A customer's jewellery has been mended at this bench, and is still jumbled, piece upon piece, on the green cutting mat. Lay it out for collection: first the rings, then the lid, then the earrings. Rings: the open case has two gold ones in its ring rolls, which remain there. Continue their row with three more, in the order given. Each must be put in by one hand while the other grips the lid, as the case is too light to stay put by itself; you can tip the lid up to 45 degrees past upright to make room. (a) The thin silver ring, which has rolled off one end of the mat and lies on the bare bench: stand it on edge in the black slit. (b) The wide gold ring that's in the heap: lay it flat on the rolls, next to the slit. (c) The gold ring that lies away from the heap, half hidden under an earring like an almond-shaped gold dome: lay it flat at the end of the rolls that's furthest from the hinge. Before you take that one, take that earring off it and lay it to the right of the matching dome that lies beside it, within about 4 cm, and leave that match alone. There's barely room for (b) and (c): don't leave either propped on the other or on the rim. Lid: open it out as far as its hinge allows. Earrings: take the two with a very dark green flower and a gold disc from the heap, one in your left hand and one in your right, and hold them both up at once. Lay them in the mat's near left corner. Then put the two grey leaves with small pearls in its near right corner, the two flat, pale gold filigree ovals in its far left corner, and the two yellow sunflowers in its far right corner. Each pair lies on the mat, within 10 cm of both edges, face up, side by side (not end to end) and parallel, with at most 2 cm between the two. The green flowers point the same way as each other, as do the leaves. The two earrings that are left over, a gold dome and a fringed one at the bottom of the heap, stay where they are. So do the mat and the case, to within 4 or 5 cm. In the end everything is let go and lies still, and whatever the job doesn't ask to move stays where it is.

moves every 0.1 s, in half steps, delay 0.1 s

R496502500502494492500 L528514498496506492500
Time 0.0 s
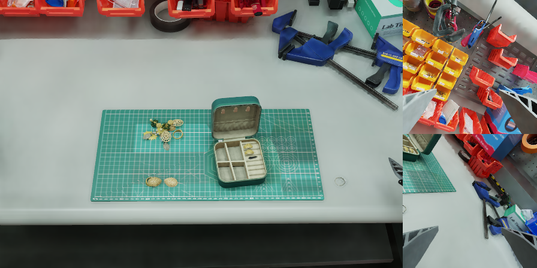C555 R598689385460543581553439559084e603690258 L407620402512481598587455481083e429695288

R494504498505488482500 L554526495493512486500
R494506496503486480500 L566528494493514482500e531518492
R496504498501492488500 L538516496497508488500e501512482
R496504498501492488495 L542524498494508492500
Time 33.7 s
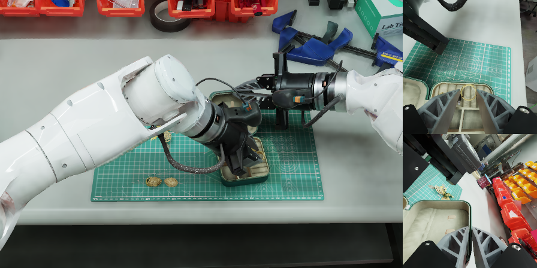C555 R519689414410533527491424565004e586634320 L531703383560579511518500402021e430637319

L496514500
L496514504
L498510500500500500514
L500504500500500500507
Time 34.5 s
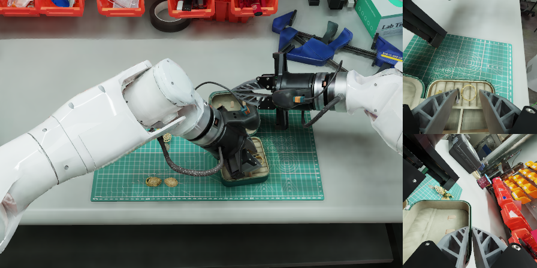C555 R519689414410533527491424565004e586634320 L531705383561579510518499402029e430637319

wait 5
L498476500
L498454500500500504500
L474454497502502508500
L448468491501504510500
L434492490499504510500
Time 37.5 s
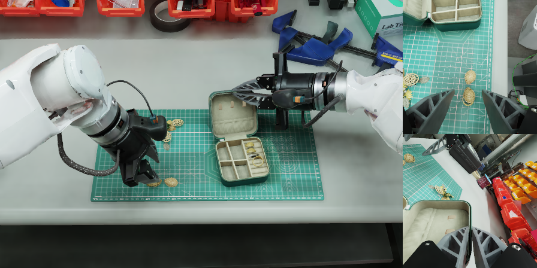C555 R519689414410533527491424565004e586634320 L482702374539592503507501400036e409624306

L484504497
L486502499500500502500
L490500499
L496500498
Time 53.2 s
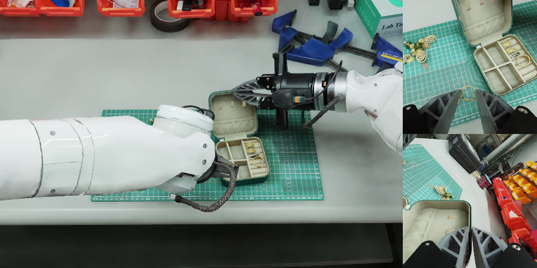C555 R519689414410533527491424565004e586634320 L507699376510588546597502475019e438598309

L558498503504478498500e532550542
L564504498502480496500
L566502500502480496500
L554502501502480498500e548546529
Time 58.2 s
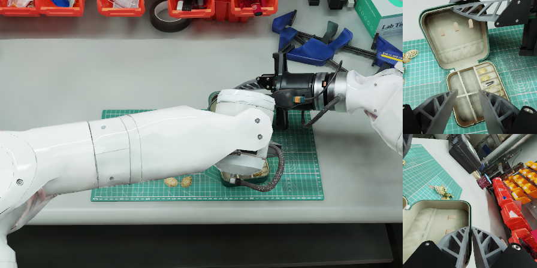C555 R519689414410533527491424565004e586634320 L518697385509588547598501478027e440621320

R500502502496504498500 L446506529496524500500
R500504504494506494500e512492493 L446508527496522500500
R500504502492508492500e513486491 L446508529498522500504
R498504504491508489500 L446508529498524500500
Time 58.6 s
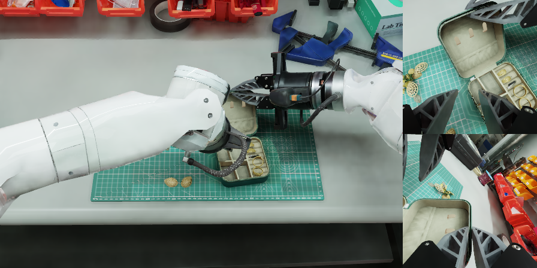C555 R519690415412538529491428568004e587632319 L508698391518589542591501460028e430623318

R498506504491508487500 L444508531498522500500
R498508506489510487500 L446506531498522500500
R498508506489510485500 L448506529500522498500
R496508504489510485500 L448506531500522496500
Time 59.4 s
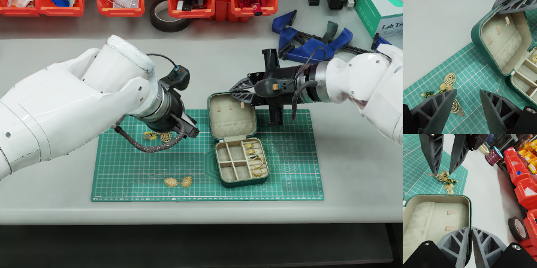C555 R518694417424556532489439578004e586625319 L491700401530589535575500434030e420624314

R500500502496504496500 L477504511
R500498502 L479504511502504500500e506472496
R500498502498502498500e488486503 L483504511502508500500e510464497
Re486484503 L473506511500508504500
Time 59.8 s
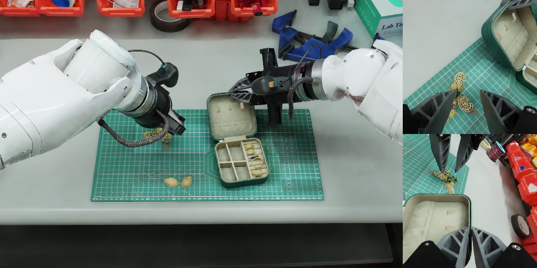C555 R518694417426559533489441580004e585623319 L487701403533588533570500429030e420622313

R500498502500500496500 L479506509500506502500
R500500504500502498500 L485504509502506500500
R500500504498502498500 L488504507502506498500
L486504507500504500500e510484501
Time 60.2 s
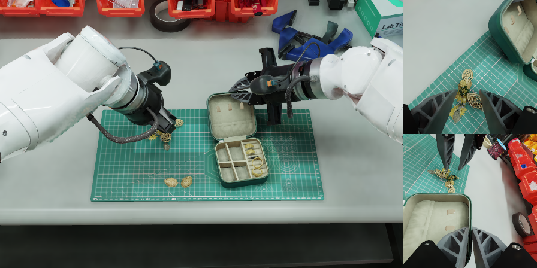C555 R518695417427560532488442581004e583622319 L485701404535588532567500426030e422619313

R500498502498502498500 L486504505e512480501
L490502503
L496502502
hold
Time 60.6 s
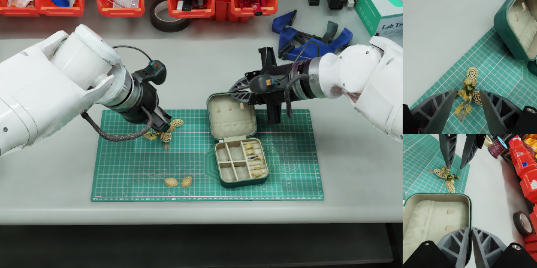C555 R518695417428561533488443581004e583622320 L483702405535588531567500426030e423618313

hold
hold
hold
hold
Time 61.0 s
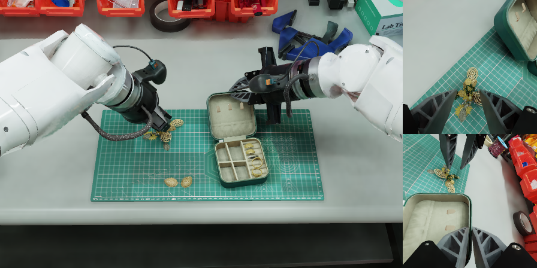C555 R518694417428561533488443581004e582621320 L483702405535588531567500426030e423618313

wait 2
R500504502496502496500
R500506504492504492500
R498508504491506487500
R498512506489508483500
R498512506487506481500
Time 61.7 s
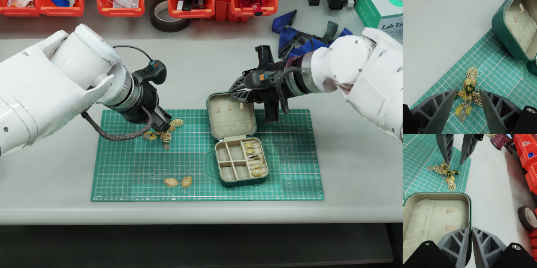C555 R518696418435570531488450586004e578620321 L483702405535588531567500426030e423617313

R498514506487506481500 Le508484498
R498514506489506483500 L504512502500506498500e516490505
R500512504491504487500 L502518506500508500500
R500510502493504490500 L502522506500506500500
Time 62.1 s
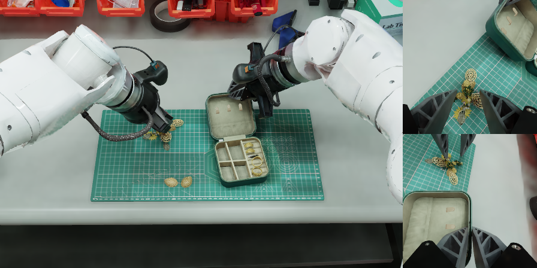C555 R518698419445579527485459590004e571620323 L484704406536588530564500423030e425617314

R500508502494504492500 L506518504500506500500
R500508502494502492500 L504516502500502500496
R502512502492502492500 L502514502
R500512502493504490500 L502514500
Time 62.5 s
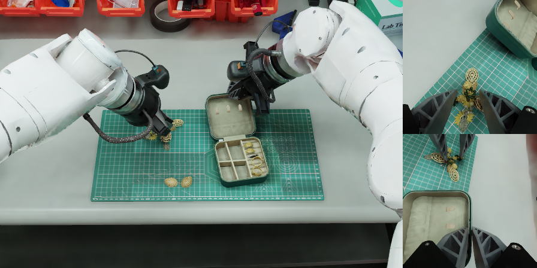C555 R518700419451584524485465592004e566621325 L484707406537588530563500422027e426618315

R500508502494502492500 L504510498
R500508502494502492500 L502508500
R502512502493502490500 L504508500
R500508502496500494500 L502506500
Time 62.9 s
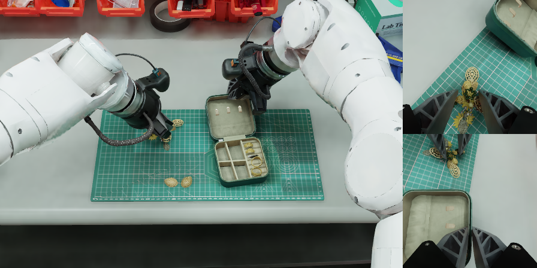C555 R518701420458588521484470594004e561624327 L484709406537588530563500422027e426619315

R500504502
R502504500
hold
R504502500
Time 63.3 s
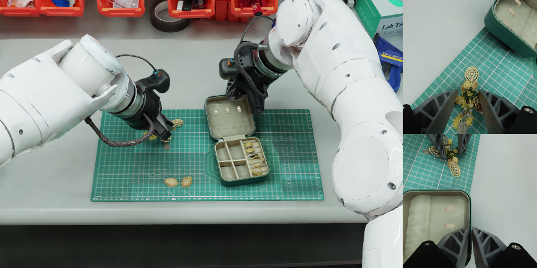C555 R517701420458588521484470594004e559625327 L484709406537588530563500422027e426620315

R504502500
R504502500
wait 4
R500502498500500500507 L502498498500502500500
L502498498
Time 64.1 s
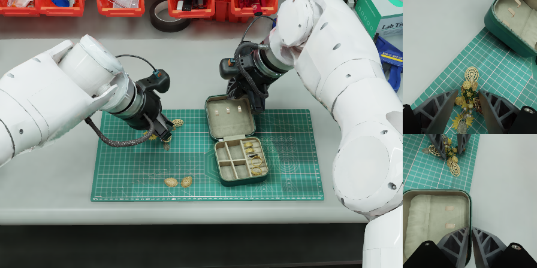C555 R518702420458588521484470594004e559625327 L485709406537588529562500422027e426619315

R500500498500500500514 L500498500500502502495
R500500500500500500513 L498500500500500502495
R500498502500500500507 L498500500500500500494
L500500498498500500494
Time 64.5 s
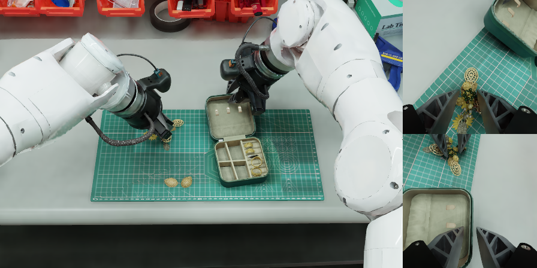C555 R518702420458588521484471594016e559625327 L485709406537588529562500421020e427619315

R494500500 L498500498498500500494
R496500500 L498502500500500500494
L500502500500500500494
L500502498500500500495
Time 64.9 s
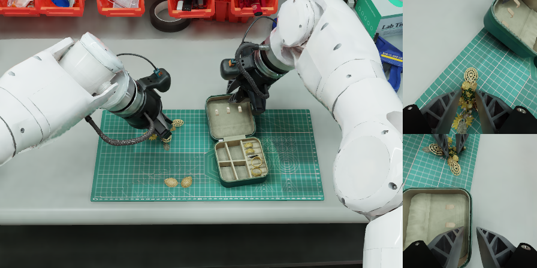C555 R518702420458588521484471594016e559626327 L485709406537588529562500421017e427619315

L500502498500500500495
L500502498500500500507
hold
R510476495
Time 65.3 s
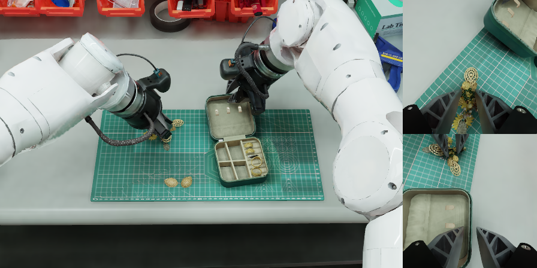C555 R518701419458588520484471594016e560623326 L485709406537588529562500421017e427619315

R523454489
R513444489498510502500 L496474496
R493456486496520502500 L494446492
R467472484494524504500 L487442489500514500500
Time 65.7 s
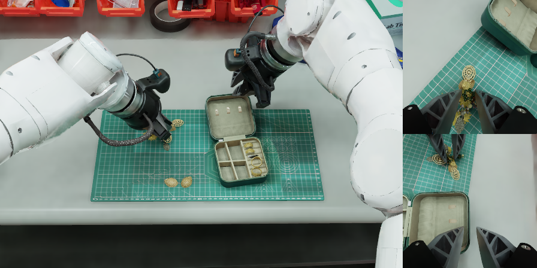C555 R518692417459588523494472596016e562617324 L484703404538589527560499420017e426616314

R455480485494526506500 L483456481500528502500
R447490485494526506506 L467466478500532506500
R445492485494526508506 L465462474502534504500
R445496485492526508505 L464460472502534502500
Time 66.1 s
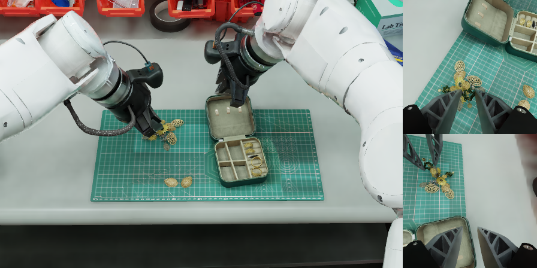C555 R509690415460588527513477596022e562611322 L480697398541590517540499408017e425612312

R445496485492526506500 L464460470500534502500
R443498485494526506500 L466460472502534500500
R445500485496528508500 L466462472502532498500
R445506485493528510500 L464462470502532498500
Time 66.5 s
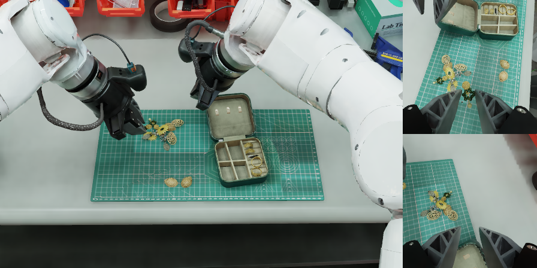C555 R498690413462587531535483592024e560610322 L474690390544589505515499401017e423609310

R445508483493528510500 L466462470502534498500
R449518485493530510506 L468462470502534496500
R451526483491528510506 L468462472502532496500
R471518488494516506500 L481474487502518498500
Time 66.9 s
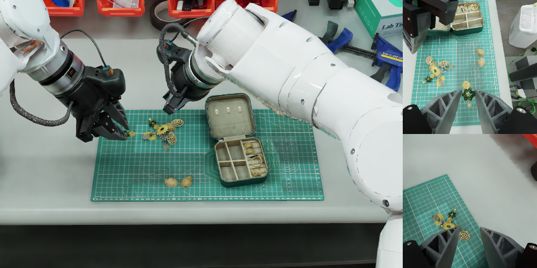C555 R487693410463586535557491582029e558611323 L467683382546588493488499401017e421609309

R478520491496512504500 L494488504
R482526497498518506500 L500494504
R481532489496516506500 L502496504
R488516493496508504500 L502496502
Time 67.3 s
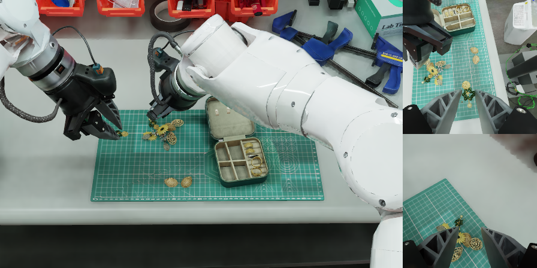C555 R483698409464585537565495575029e557614324 L466682382546588493487499401017e421609308

R492512498498506502505 L502496502
R492514498498510502505
R490516495498508502500e490496499
R492512496498506504500e488494497
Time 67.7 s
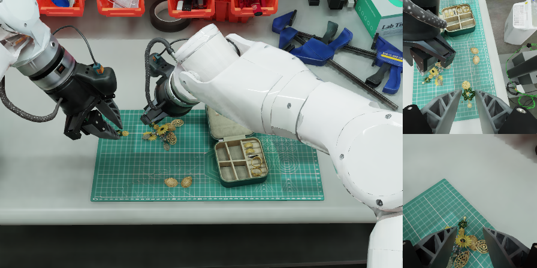C555 R481701408463585538570498572034e556615324 L466682382546588493486499401017e421609308

R498512500500508502500
R498514500500508500500
R494514496498506502500
R494508496 Le508490498
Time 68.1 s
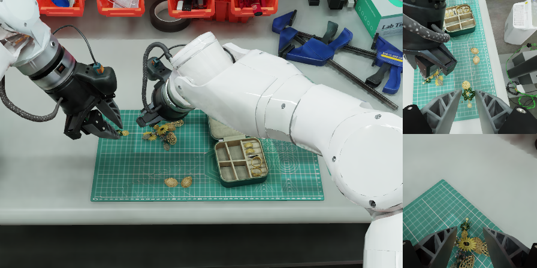C555 R480703408464585539574500568034e555615324 L466682382546588493486500401017e421609308

Le508490498
L494502500
hold
hold
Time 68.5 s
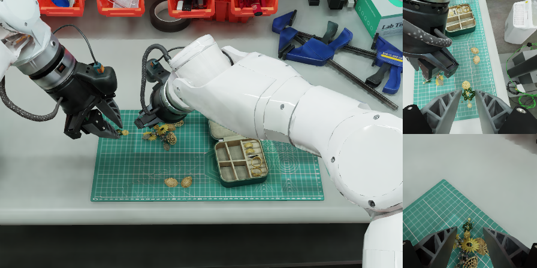C555 R480703408464585539574500567034e555616325 L466682382546589493486500401017e422608308

hold
hold
hold
hold
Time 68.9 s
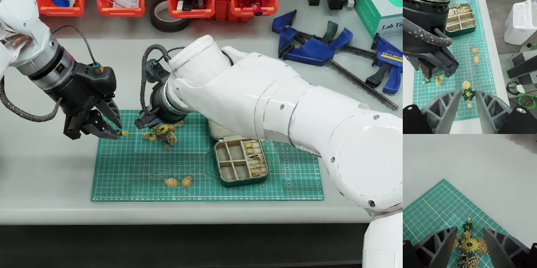C555 R480703408464585539574500567034e555616325 L466682382546588493486500401017e422608308

hold
R494516504500500498495
R488534507500500498495
R488538505500498498494
R494532504
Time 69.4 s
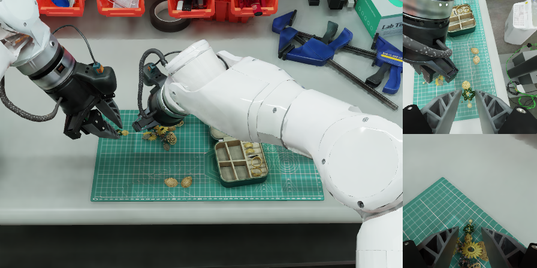C555 R478709409465585539574500568027e553619326 L466682382546588493486500401017e422608308

R498518502
R500512500
R500506500500500500495
R498504500500500500495e492492498
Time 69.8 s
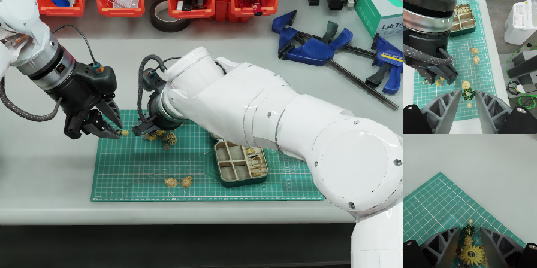C555 R478711409465585539574500568024e552620326 L466682382546588493486500401017e422608308

R498500500500500500494e492490498
R500498500500498498494
R500498500500500500494
R500498500502500500494
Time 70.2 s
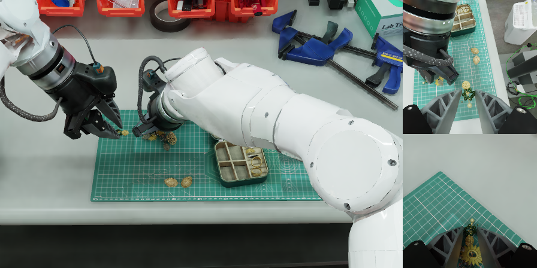C555 R478712409465585539574500568017e551620326 L466682382546588493486500401017e422608308

R500500500500500500494
R502500502500500500495
R500500502500500500507
R498480498
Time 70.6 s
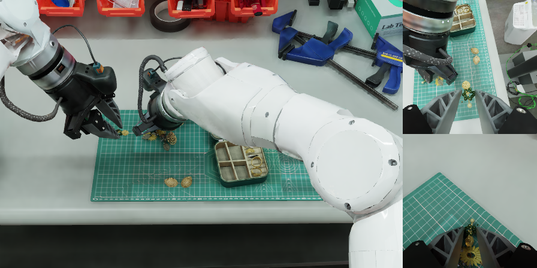C555 R478711410464585539574500567016e551619326 L466682382546588493486500401017e422608308

R498458498
R498436502
R500432500
R500428502
